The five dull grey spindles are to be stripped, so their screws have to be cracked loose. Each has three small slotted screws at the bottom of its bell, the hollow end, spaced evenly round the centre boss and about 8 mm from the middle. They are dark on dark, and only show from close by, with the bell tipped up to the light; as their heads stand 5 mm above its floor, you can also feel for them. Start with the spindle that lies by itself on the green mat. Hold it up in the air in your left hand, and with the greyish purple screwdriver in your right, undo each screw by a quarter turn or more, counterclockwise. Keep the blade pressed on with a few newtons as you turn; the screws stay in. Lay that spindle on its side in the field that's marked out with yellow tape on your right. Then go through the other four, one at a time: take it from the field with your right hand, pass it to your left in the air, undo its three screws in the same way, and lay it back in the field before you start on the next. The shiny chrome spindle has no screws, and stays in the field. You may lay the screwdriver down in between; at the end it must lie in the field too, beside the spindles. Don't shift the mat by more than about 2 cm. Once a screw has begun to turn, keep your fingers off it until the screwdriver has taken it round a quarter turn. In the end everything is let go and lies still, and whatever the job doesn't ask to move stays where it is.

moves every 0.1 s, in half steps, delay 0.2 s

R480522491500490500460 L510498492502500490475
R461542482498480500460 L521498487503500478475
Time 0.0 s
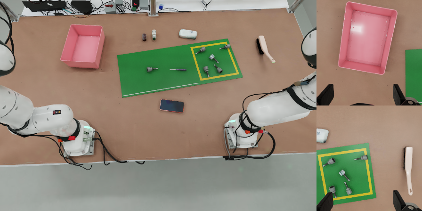C572 R640636447504600507600495506090e636590325 L372645431500600500599500512089e372590312

R443560474498472500460 L527496481505500470477
R451548472500478500464 L515494481505500476493
R449548464500476500480 L513492475507500474500
R450548460502472500487 L519490469509500472500
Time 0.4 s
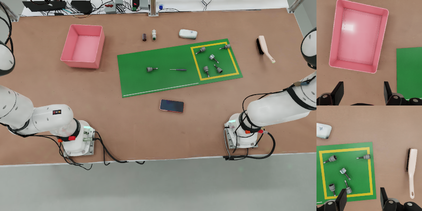C572 R635642446504600506599495514051e636590324 L376645430509600500599491513064e372590312

R444554456502468500500 L523490467509502468500
R456542460502476500500 L515492469509502476500
R454544460502474500500 L515492469509502474500
R452548460502472500500 L521492469509500472500
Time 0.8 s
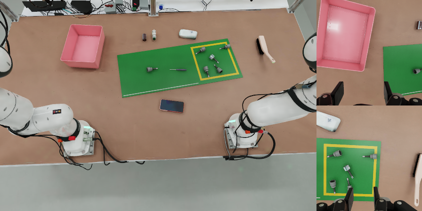C572 R627650443503600505596495527034e635588321 L380644428523597502596477513064e372589309

R444556458502468500500 L525492469511500466500
R455544464502476500500 L517494473509500476500
R454544462500476500500 L515492471509500474500
R452546462500472500500 L521490469509500472500
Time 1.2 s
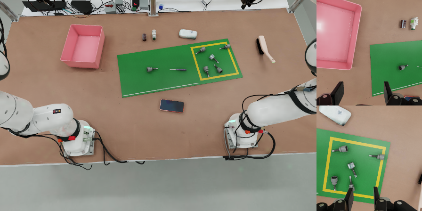C572 R620659439503600505592496539034e634588317 L383643426537593504592463513064e372588305

R444554460502468500500 L527490469511500466500
R455540466502476500500 L517492473511500476500
R453544464502476502500 L517492471511498474500
R452544462502472502500 L521490471511498472500
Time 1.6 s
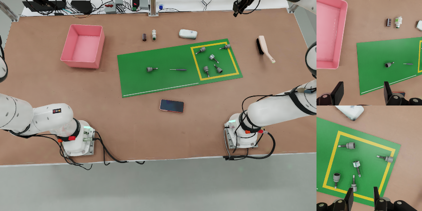C572 R613667436503600504586496551034e634587316 L387643423550587505586450512064e372588301

R446552460502468502500 L527488469511498468500
R455538466502476502500 L517492473511498476500
R451542464500476502500 L517492473511498474500
R449544464500472502500 L521490471511498472500
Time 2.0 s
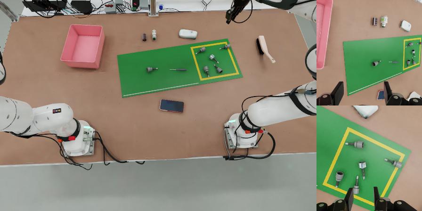C572 R605675432502600504579496561034e633587315 L391642420561579508578438511064e372587298

R442552462500468502500 L525488469511498466500
R453540470502476502500 L517490473509498474500
R451544470500476504500 L517490469509498474500
R449548470500474504500 L521486467509498472500
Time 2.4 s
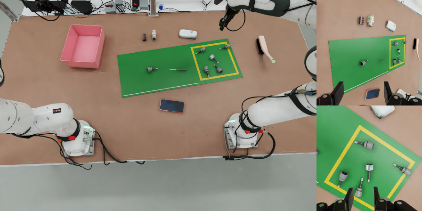C572 R598683428502600503570496571034e632587315 L394641418571569510569428510064e372587295

R441556468500470504500 L528484463511498466500
R449546476500476504500 L521486467509500474500
R445550476498476504500 L521488465509500472500
R443554476498474504500 L523484465509500470500
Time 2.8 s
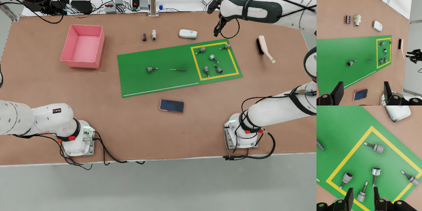C572 R590691424502600503559496581034e630587315 L398641416581557513557418509064e372587292

R435562473498470504500 L528482463511498466500
R447548478498476504500 L519486467509498474500
R445552476498476502500 L521486465509498472500
R443554476498474502500 L526482463509498470500
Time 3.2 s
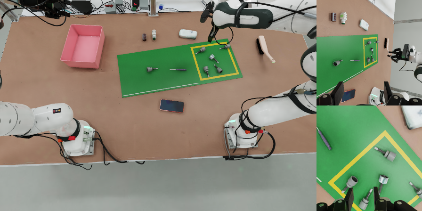C572 R583700420502600502548497588034e628588317 L401640413588545514545411507064e372587290

R437560473498470502500 L530480461511498466500
R451548480500476502500 L523484467509500474500
R451550478500476502500 L523484467509498472500
R449554478500472502500 L525480467511498470500
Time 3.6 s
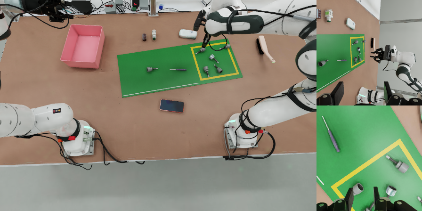C572 R576707417501600501538498592034e626589320 L404640411593534515533406506064e372587289

R443560474500468502500 L529478465511498464500
R455548480500476500500 L523482469509498472500
R453552480498474500500 L525482467509498472500
R453556482500470500500 L527480467509498470500
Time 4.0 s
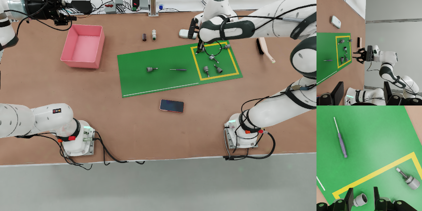C572 R568715413500600501526499597034e623591324 L408639408597520516519402503064e372587288

R447562480500466498500 L532478463511498466500
R443572480500474498500 L532480463512496462500
R439576477500482498500 L532480463512496462500
R439578479502490500500 L530480463512496462500
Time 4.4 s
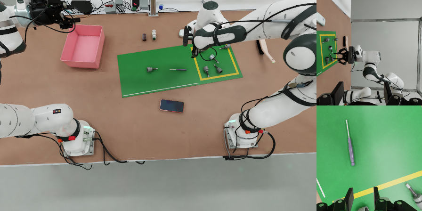C572 R560724409500600499511501599034e619593329 L412637405599503517503400501064e371587288

R454556490 L521482471509496472500
R456556492 L519484473509496472500
R456556494 L519482475509496470500
R452556494 L521482475509496470500
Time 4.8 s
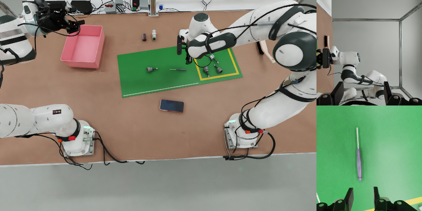C572 R554734405499600499506501600034e615597334 L416637401598488517489401498064e371587288

R454552494 L519488477507496472500
R466536499 L521488477507496468500
R478518505 L523488477509496464500
R488504511 L523490479509496464500
